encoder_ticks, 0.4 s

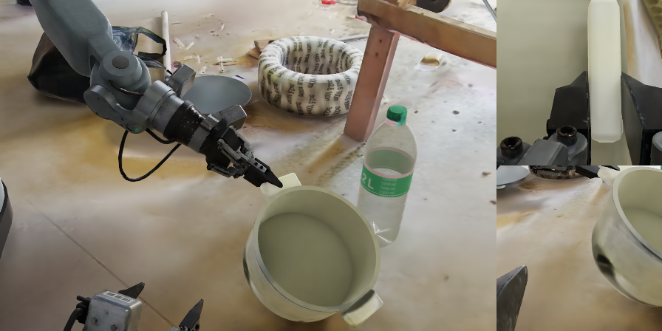R joints -84 49 30 76 33 28 -67, 333 -243 229, 46 86 -21, 88 -47 0, 74. L joints 43 -53 39 -91 -117 -22 -6, 501 3 187, 77 -47 -43, 22 -45 87, 14. Camera 359 -701 721, 12 81 -57, 99 -14 0
1095,2601,2391,2917,2427,2369,1289,74,2539,1446,2493,1014,722,1792,1978,14

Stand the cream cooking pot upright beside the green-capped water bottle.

1095,2601,2391,2917,2427,2369,1289,75,2722,1325,2410,1305,620,1817,2508,0
